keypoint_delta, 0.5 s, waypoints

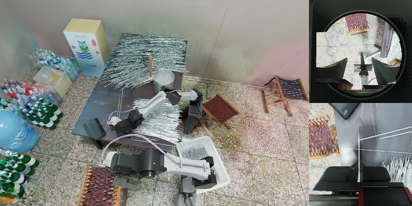R -202 1081 503, -57 81 18, 23 -5 97, 2. L -98 788 176, -47 87 12, 22 -2 98, 87. Camera 1594, 0 82 57, 100 0 0

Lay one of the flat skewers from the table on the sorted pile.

R502465506492495498490496490 L500500500501499505499500496
